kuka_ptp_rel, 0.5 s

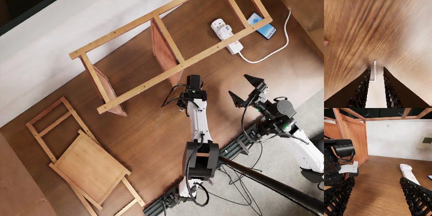R joints 3 0 0 -5 -6 -2, 244 -217 168, 98 16 -9, 16 -99 3, 94. L joints -41 125 89 -53 0 16, 312 -14 13, 1 -1 -100, -84 -54 0, 30. Camera 293 165 950, 8 -7 -99, -59 -80 1

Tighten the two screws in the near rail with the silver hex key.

L: PTP_REL {A1 -0.18, A2 0.04, A3 0.88, A4 -0.62, A5 0.23, A6 0.19}
L: GRIP(0.0)
